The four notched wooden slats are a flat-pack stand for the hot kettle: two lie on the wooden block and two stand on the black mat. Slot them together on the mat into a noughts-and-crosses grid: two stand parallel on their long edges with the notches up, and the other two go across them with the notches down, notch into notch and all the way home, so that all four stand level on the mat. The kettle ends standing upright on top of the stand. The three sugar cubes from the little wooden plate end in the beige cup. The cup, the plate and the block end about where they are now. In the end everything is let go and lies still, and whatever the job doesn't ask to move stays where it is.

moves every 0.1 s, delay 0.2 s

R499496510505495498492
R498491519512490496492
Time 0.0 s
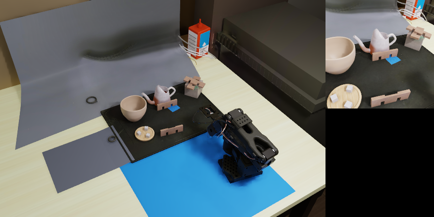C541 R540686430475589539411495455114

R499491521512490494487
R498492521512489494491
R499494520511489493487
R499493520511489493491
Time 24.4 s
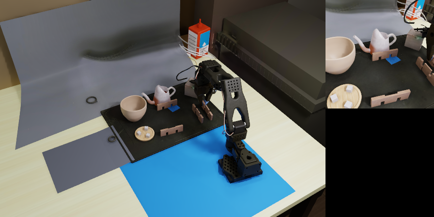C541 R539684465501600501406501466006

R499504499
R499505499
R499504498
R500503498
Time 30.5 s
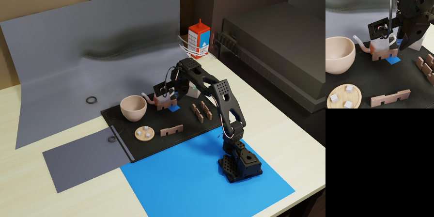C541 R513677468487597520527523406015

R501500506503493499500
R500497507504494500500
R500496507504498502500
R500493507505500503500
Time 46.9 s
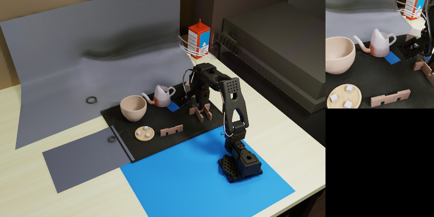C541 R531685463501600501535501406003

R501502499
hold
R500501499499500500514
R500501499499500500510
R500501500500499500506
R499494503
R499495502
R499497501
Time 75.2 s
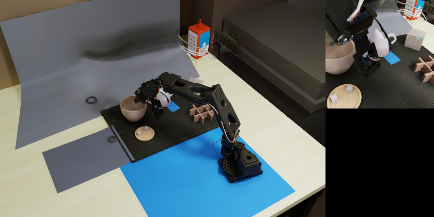C541 R478668449446577534554501584008

R501499503
hold
hold
hold
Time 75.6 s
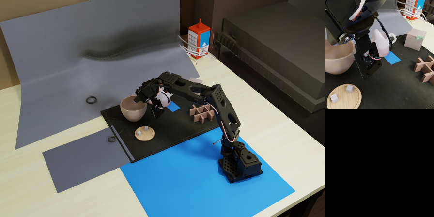C541 R478668450446577535555501583008

R494505502501499501493
R489510503502498502493
R490510502501498502493
R491508500
R492507500501498501493
R493507500
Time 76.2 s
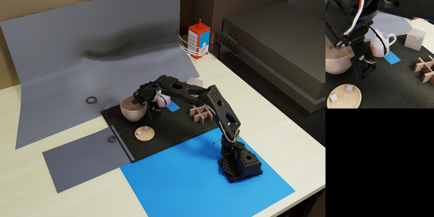C541 R476671452445575536555501583008

R494505500501498501493
R495504499
R496505499
R495506499
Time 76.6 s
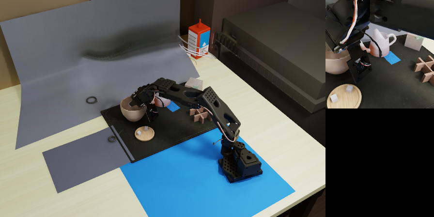C541 R474674453444574536555501583008

R496506499
R497502498
R499501498
R498500498
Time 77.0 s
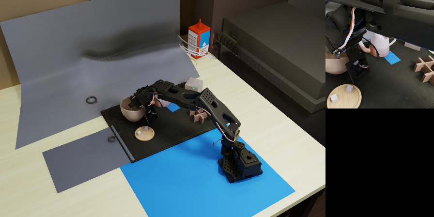C541 R473676453443574536555501584008

R498500498
R499500498
R499500497
R499500498
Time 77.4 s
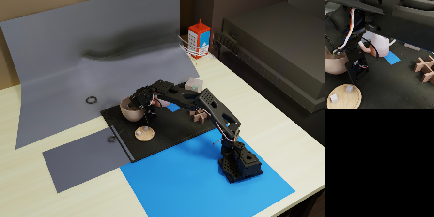C541 R472676454443573537555501584008

hold
hold
R500500499500500500514
R500500499500500500511
R500500500500500500508
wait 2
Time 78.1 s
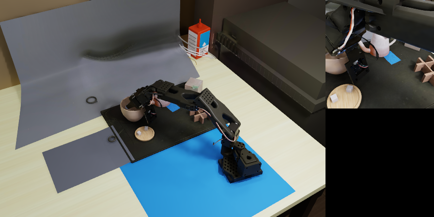C541 R472675454443573537555501584018

hold
hold
hold
hold
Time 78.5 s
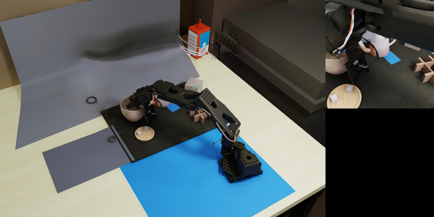C541 R472675454443573537555501584018

hold
R508489495499500497500
R516478490497500495500
R515470488495502497500
R511470487493505498500
R509485478489505495500
R508498470488503493500
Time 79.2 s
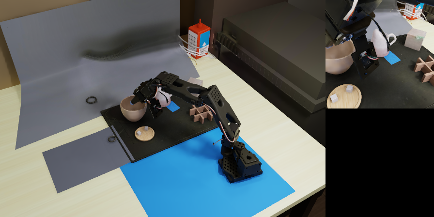C541 R478668450449579533557503582018

R507507467488502491500
R508510469488503490500
R505506481493502494500
R503510488494503495500
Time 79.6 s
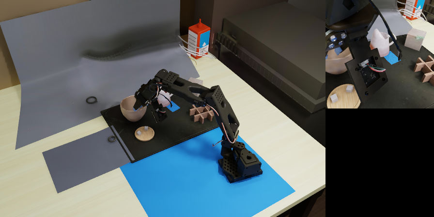C541 R481667438459589521562510577018

R503515490493506493500
R502515490494504493500
R501514495496503494500
R500510498497504496500
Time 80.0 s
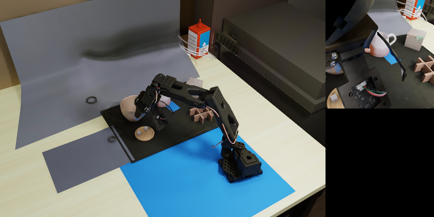C541 R483671433467593515568512573018

R501509499497504497500
R501508498498503498500
R500508498498503498500
R500508499498503497500
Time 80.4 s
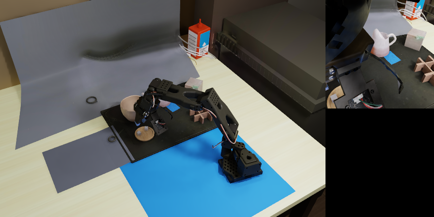C541 R483675432473595512572512569018

R500509499498503497500
R500506499
R500502499
hold
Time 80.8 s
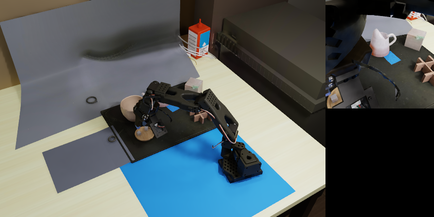C541 R483678432477597511575511566018

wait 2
R497506500
R496510500
R497511500
R497505500
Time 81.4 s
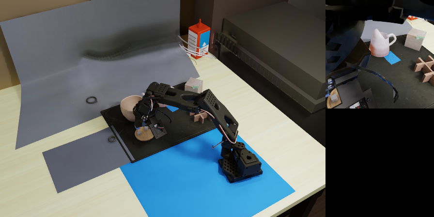C541 R483680432477597510575511565018

R497504500
R498506501500499501500
R498507501
R499506500
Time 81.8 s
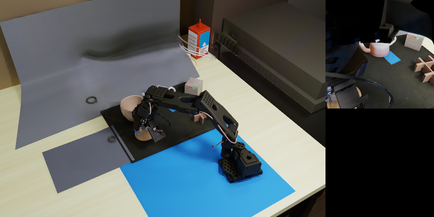C541 R482682432476597510575511565018

R499506499
R498505498500499499500
R499504498500499499482
R499501500500499500482
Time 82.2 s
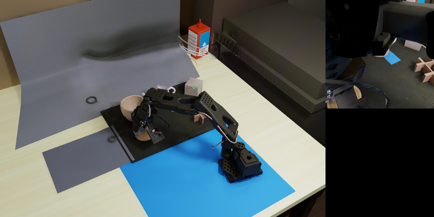C541 R481685432477597510575511566018

R500500500500499500491
R500500500500500500492
R500500500500500500492
hold
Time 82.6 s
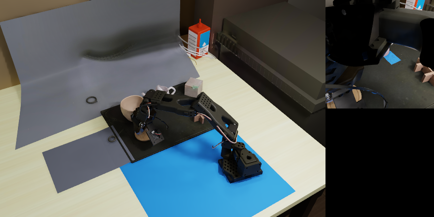C541 R481685432477597510574511566009

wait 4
R503484499501497501492
R506467498503495503492
R503462501506492507492
R501467504508491509492
R499474511509492510492
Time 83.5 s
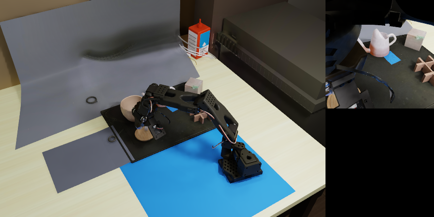C541 R481677431472595512570512571009

R498479517511493511492
R498490524511496510492
R498498529509500507492
R499502526507501505492
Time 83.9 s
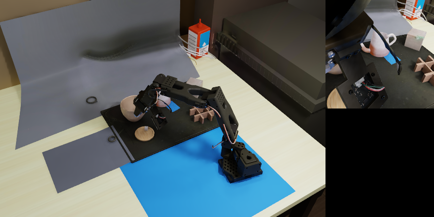C541 R480667434457588520557510582009

R499501522507500505492
R500502519506501503492
R501503516504501502492
R500502513503501502492
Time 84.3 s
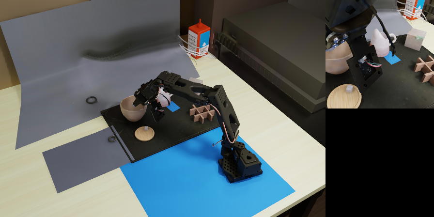C541 R478665443448580529555505584009

R501500512503501502492
R501501511503501501492
R501501511503501501492
R500501512503501502492
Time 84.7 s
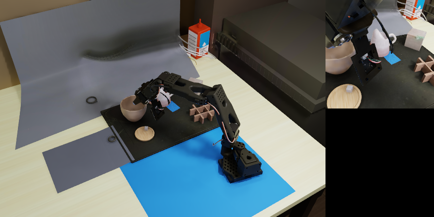C541 R478667446447578532554503584009

R500499511503501502492
R501500507
R501499505
R501499504
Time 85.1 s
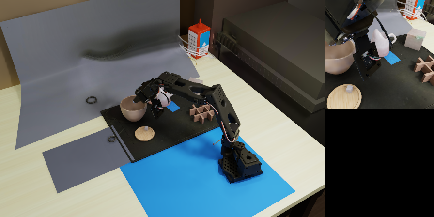C541 R478667449445576534554501584009

R502499504
R502500504
R501500503
hold
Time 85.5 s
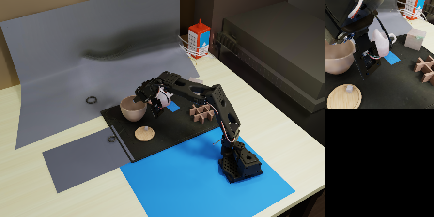C541 R478667450445576535554501584009

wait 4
R494507501501499501492
R490512502
R491512500500499501492
R491508500
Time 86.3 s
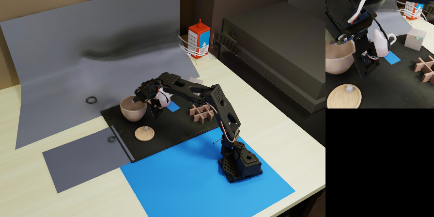C541 R477669451445575536555500584009

R492508500501499502492
R494506500
R495506500
R495505499
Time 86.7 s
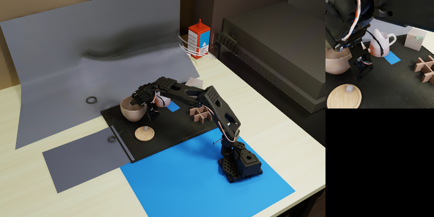C541 R474673452443574537554500584009

R496504499
R496505499
R497505499
R498503498
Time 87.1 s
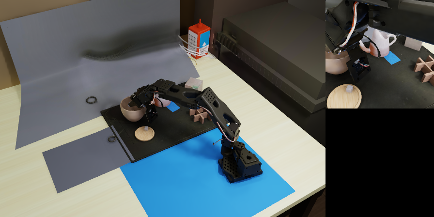C541 R473675453443573537554500584009

R498500498
R498499498
R499500498
R499500498
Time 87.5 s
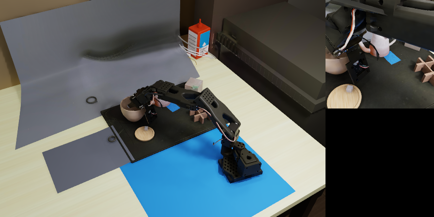C541 R473676454443573537554500584009

R499499498
R500501498
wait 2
R499500499500500500514
R500500499500500500510
R500500499500500500507
hold
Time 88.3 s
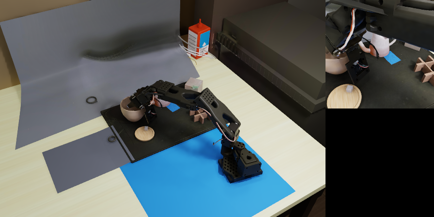C541 R472676454443573537554500584014

hold
hold
hold
hold
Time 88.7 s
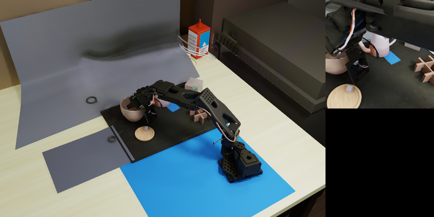C541 R472676454443573537554500584018

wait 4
R508489495499500498500
R516477490498500496500
R516468489498499495500
R514469488498497493500
R514485483496495490500
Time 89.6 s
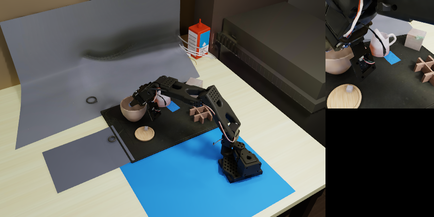C541 R477670451446577535554500584018

R515497480495494489500
R516507479494494486500
R516509480494494486500
R512513484494494486500
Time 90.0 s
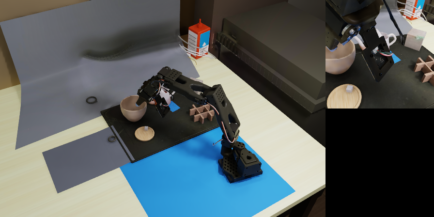C541 R483666444457586526549498587018

R509515488495495488500
R505511493497496492500
R502510497498497494500
R501512499498498494500
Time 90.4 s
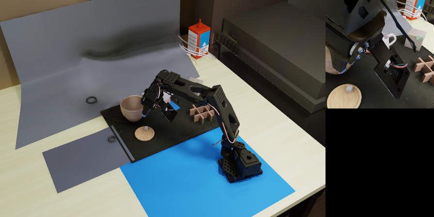C541 R488671437471594516543497590018

R501510500498499495500
R501508500498499496500
R500506500499499497500
R500506500499499497500
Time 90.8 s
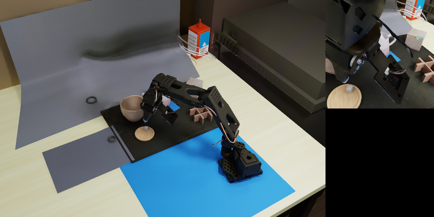C541 R488675437479597512541497591018

R500507499499498497500
R500506499499498497500
R500503500
hold
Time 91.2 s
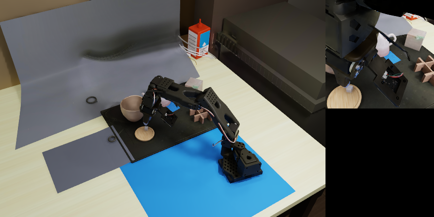C541 R488678437482598510540498592018

hold
hold
R500505501
R499510501
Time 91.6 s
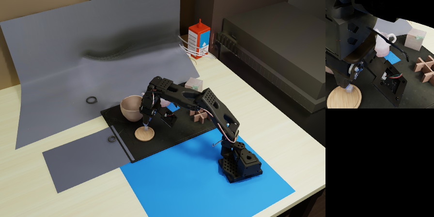C541 R488679436484598510539498592018

R499512500
R500508500
R501506500
R500507500
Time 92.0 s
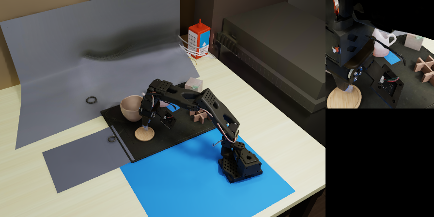C541 R488681437483598510539497592018

R500509500
R500507500
R499506499500499499500
R498505498
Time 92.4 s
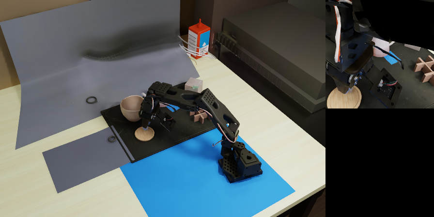C541 R488684437483598510539497592018

R499504498500499499482
R499500500500499500482
R499500500500499501492
R499500500500500501492
